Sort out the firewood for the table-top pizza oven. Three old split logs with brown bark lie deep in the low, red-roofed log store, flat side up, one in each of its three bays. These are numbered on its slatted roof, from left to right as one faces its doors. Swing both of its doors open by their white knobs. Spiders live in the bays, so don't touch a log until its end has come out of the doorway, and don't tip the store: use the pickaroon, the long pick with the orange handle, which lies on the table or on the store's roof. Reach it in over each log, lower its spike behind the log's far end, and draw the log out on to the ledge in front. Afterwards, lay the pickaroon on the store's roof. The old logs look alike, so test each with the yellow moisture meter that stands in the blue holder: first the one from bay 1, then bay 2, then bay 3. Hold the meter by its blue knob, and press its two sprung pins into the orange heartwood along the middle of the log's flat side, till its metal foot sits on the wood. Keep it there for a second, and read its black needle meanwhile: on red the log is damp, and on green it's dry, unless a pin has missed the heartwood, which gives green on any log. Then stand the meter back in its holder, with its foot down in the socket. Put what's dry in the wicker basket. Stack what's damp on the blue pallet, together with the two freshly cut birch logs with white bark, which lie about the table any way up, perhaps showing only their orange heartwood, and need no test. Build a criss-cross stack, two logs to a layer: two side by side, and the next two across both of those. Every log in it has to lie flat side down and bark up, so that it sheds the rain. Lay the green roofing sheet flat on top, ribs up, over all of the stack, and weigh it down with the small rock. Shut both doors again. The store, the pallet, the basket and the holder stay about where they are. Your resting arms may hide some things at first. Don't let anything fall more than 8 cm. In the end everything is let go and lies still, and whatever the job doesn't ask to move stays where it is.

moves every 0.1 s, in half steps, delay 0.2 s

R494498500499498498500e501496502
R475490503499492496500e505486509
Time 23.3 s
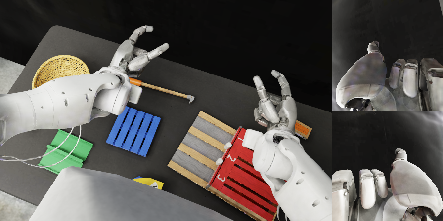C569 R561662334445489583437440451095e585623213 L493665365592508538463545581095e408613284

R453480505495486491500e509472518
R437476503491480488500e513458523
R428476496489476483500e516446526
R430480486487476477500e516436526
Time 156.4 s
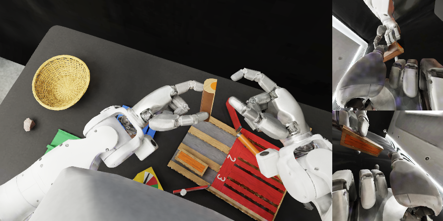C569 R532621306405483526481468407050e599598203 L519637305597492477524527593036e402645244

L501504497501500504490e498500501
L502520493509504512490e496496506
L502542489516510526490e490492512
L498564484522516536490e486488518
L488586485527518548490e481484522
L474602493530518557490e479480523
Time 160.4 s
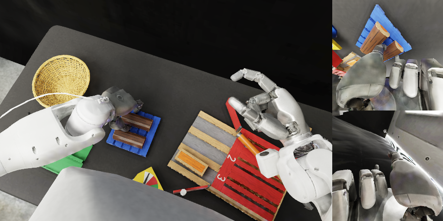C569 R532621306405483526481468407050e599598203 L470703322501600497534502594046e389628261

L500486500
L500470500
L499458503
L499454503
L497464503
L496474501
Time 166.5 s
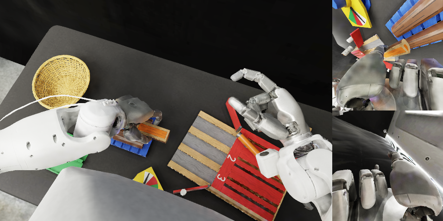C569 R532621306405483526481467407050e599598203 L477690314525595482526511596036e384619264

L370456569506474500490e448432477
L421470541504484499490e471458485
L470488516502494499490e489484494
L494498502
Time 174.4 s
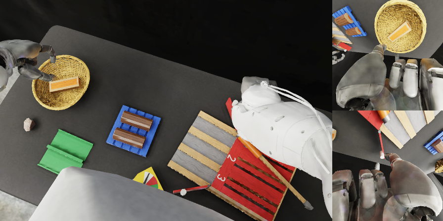C569 R553684327500600500443501418030e560577250 L414677350524597499481506598045e368600257

R500524500
R500520500
R497518499
R498516501
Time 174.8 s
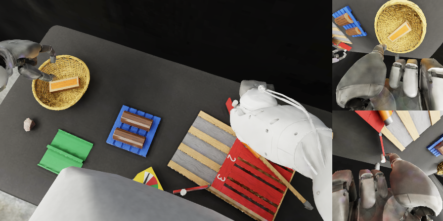C569 R553689327500600500443500418030e559581251 L414677350524597499481506598045e368600257

R491512499498494501500
R484506498498488501500
R479502495500484500500
R476500494500482500500
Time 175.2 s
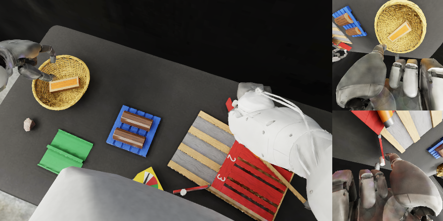C569 R551691326500600500446500416030e559582252 L414677350524597499481506598045e368600257

R476500494500480500500
R478500493500478500500
R479500489500478500500
R479498489501478502500e515498494
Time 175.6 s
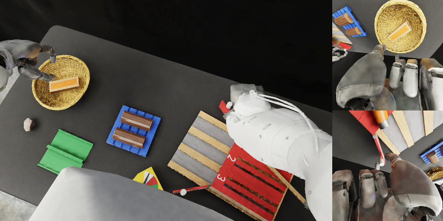C569 R547692325500600500457500410030e558582252 L414677350524597499481506598045e368600257

R480498488501476502500e518500491
R484500485500478500500
R483500483500478500500
R485500484500478500500
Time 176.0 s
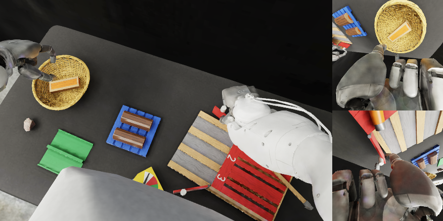C569 R542692322500600500476500403030e560581251 L414677350524597499481506598045e368600257

R487500482500478500500
R488500479500478500500e518498491
R490500480500478500500e522500490
R493500477500478500500
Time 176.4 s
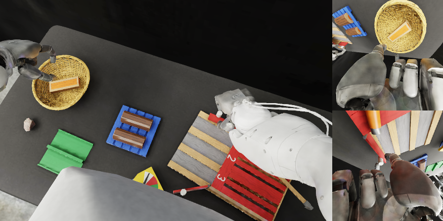C569 R539691318500600500493500400030e561579250 L414677350524597499481506598045e368600257

R493500477500478500500
R496500478500478500500
R497500475500478500500
R499498475500478500500
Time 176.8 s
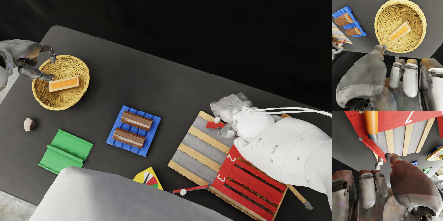C569 R537692314500600500507500400030e563578249 L414677350524597499481506598045e368600257

R501498476500478500500
R504500477500478500500
R506500476500478500500
R506498476500478500500
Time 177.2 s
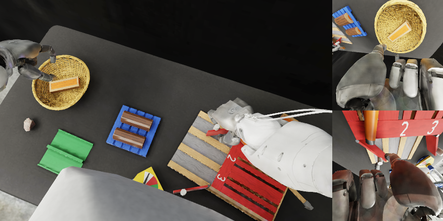C569 R537692308500600500526500404030e565576248 L414677350524597499481506598045e368600257

R508498476500478500500e515496490
R510498477500478500500e515498490
R513496478500480500500
R514496480500480500500
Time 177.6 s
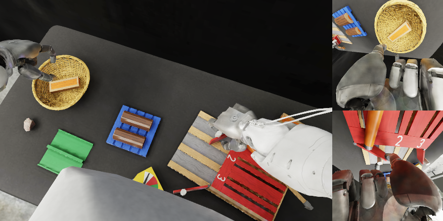C569 R539691303500600500542500409030e567575247 L414677350524597499481506598045e368600257

R513498482500480500500
R513498484500482500500
R512498487500486500500
R510498492500490500500
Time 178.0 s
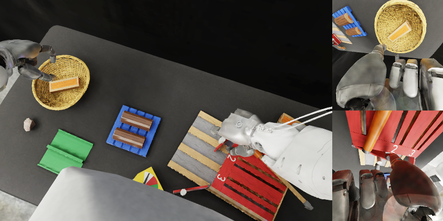C569 R541691298500600500555500417030e568575245 L414677350524597499481506598045e368600257

R508498493500490500500
R510500492500490500500
R510500492500490500500
R510500492500490500500
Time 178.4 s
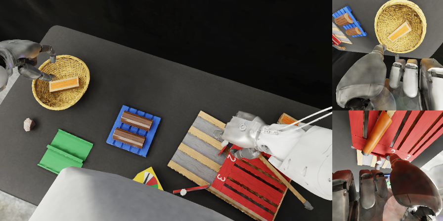C569 R543690297500600500561501420030e569574245 L414677350524597499481506598046e368600257

R505486496499494498500
R498474501
R499466503
R501466502
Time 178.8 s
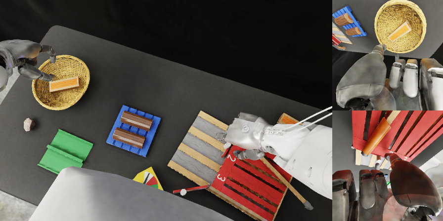C569 R544688296500600500565500424030e570572244 L414677350524597499481506598046e368600257

R501480502
R500496500
hold
hold
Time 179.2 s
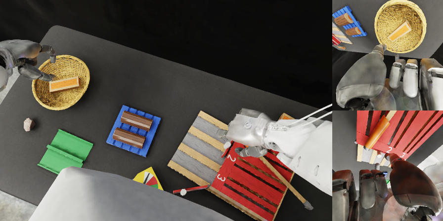C569 R544683296500600500565500424030e570569243 L414677350524597499481506598046e368600257

hold
R495500498500494500500e500502500
R477498490500482500500e493500505
R453496477500464500500e485496510
R434494467499448498500e475494514
R425494456500436496500e470492516
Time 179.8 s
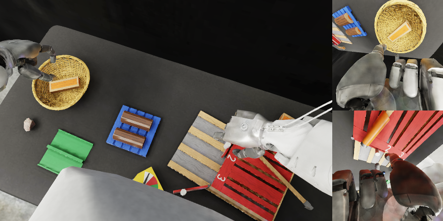C569 R539683293500600500575500434030e568568244 L414677350524597499481506598046e368600257

R426496447502428493500e464490518
R431496438501420491500e460490518
R439496436499416492500e460492518
R452496437501416491500e459492516
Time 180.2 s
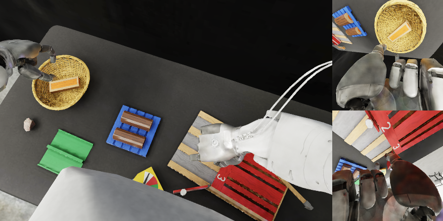C569 R523682282505600502598495483030e561567248 L414677350524597499481506598046e368600257

R467498442500418489500e458492514
R477498451500424489500e460492513
R487498460502434489500e465494509
R493498471503444490500e471494507
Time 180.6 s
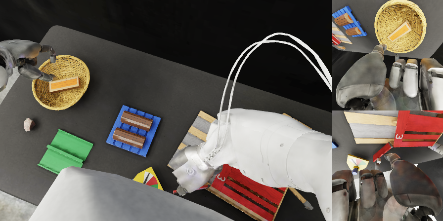C569 R516682269510599507590488543030e553565251 L414677350524597499481506598046e368600257

R495498482502458493500e476496505
R497500493500474496500e484498504
R499500498501490497500e494500502
hold
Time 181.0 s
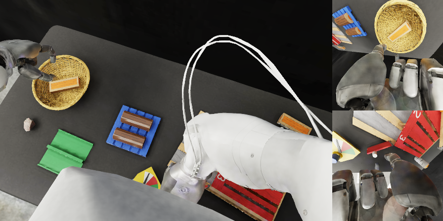C569 R514681265512599512572483567030e548564252 L414677350524597499481506598046e368600257

hold
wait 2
R501510497
R503520497
R502524495
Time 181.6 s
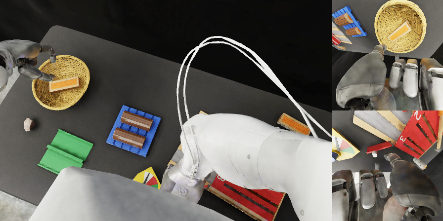C569 R515682265513598513570482569030e547565252 L414677350524597499481506598046e368600257

R502524495
R501522497
R499520498
R499518498
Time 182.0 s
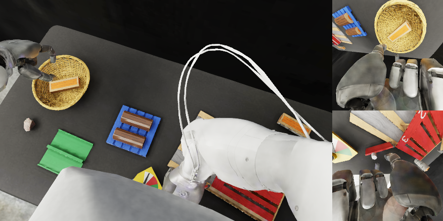C569 R515687264513598512570482569030e548569253 L414677350524597499481506598046e368600257

R500516500
R497510510500510500500
R495504515498518501500
R496500517498520501500
